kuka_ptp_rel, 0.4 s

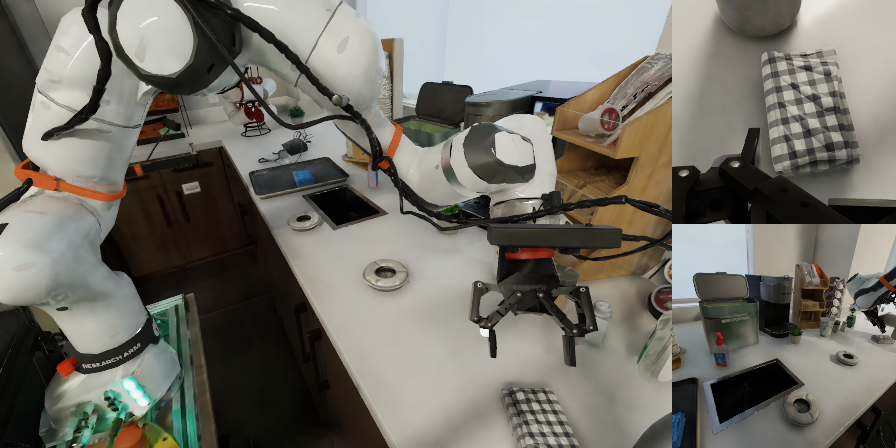R joints -12 35 -13 -93 -36 112 -53, 532 -384 84, -40 -54 -74, -76 65 -7, 88. Camera 202 -547 484, 34 80 -49, 90 -43 -9

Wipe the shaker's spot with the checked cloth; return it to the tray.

PTP_REL {A1 -0.23, A2 0.36, A3 0.20, A4 -1.29, A5 -1.40, A6 0.95, A7 -3.37}
